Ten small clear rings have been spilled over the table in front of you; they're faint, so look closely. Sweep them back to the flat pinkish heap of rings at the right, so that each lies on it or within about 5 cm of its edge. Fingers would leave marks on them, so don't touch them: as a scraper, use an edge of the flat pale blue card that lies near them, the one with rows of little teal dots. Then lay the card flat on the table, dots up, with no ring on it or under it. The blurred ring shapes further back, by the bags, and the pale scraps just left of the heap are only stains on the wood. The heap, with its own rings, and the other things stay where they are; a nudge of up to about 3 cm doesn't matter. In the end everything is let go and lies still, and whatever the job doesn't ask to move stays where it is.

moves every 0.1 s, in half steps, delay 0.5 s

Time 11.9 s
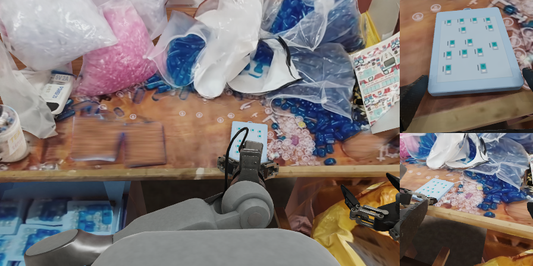C553 R582674359470527591595506529101e598683207 L533717402514561578599499484096e438682314

L470466502500498500490e473476514
L464454503502496502490
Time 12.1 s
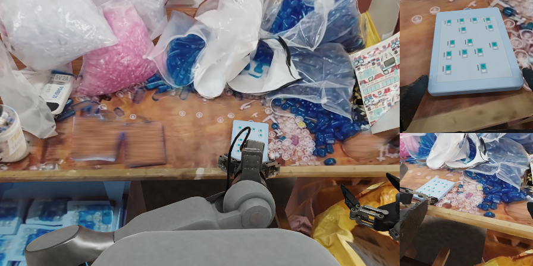C553 R582674359470527591595506529101e598683207 L532716402513561578599499484096e438681315

L476452504
L490462503
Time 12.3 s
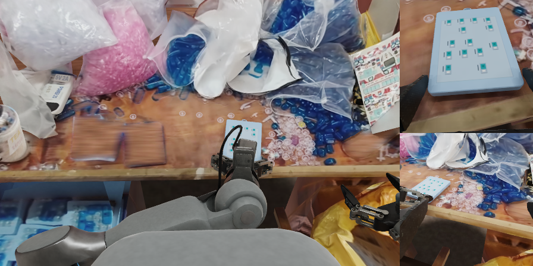C553 R582674359470527591595506529101e598683207 L527715402512562578599499485096e434681315

L496478502e493482513
L496490502e493486509
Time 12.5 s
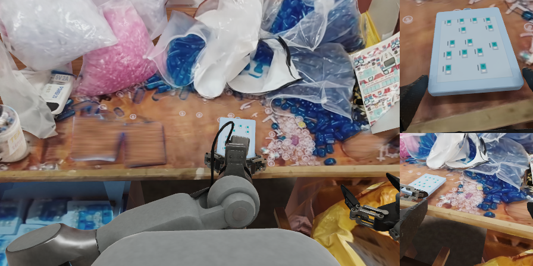C553 R582674359470527591595506529101e598683207 L524713402512562578599499486096e431679316

hold
hold
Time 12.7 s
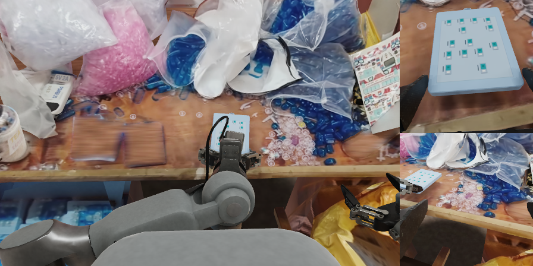C553 R582674359470527591595506529101e598683207 L520708402510562578599499488096e429677316

hold
L480502501
